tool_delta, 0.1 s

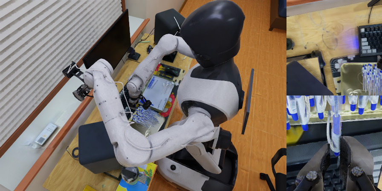R -79 1087 622, -8 99 -15, -52 -17 -84, 10. L -295 693 509, -49 82 31, 55 0 84, 120. Camera 1132, 0 83 56, 100 1 0

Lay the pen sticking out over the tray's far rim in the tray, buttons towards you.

R500504474500500500490
